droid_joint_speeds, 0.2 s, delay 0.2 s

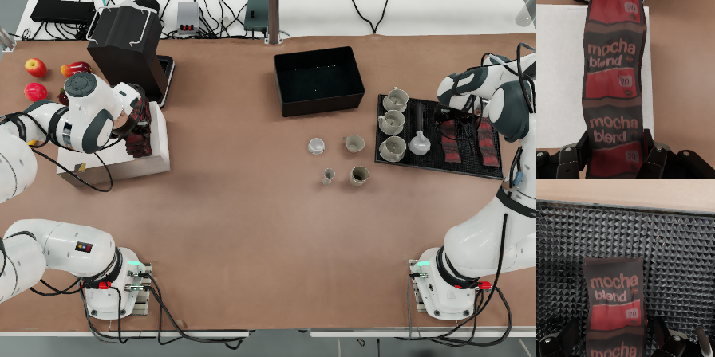R joints 2 25 -15 -127 14 151 -19, 531 -657 23, 0 0 -100, -8 -100 0, 81. L joints -10 -30 -4 -162 4 143 -26, 383 453 212, 20 3 -98, 17 -99 1, 57. Camera -191 18 1187, 40 1 -92, 0 -100 -1

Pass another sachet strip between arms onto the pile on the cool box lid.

[0.00, 0.02, 0.02, 0.02, 0.01, -0.02, -0.01, 0.72, 0.05, 0.04, -0.05, 0.03, -0.01, 0.01, 0.02, 0.06]
